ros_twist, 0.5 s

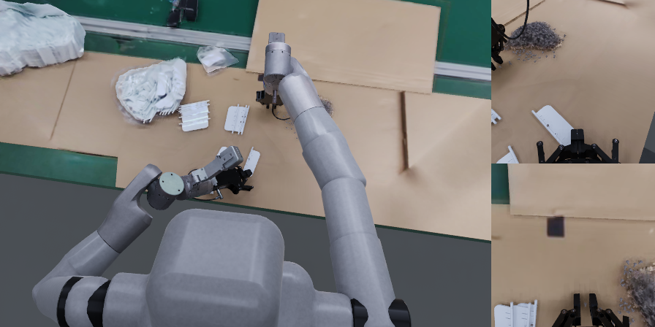R 581 -63 17, 11 0 -99, 0 -100 0, 12. L 365 -8 27, 41 -72 -56, -87 -49 0, 0. Camera -15 -25 1175, 34 2 -94, 7 -100 0

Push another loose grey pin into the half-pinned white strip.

right_twist: {linear: {x: -0.003, y: -0.003, z: -0.009}, angular: {x: 0.00, y: 0.00, z: 0.00}}
right_gripper: {position: 0.011}
left_twist: {linear: {x: 0.000, y: 0.000, z: 0.000}, angular: {x: 0.00, y: 0.00, z: 0.00}}
left_gripper: {position: 0.000}
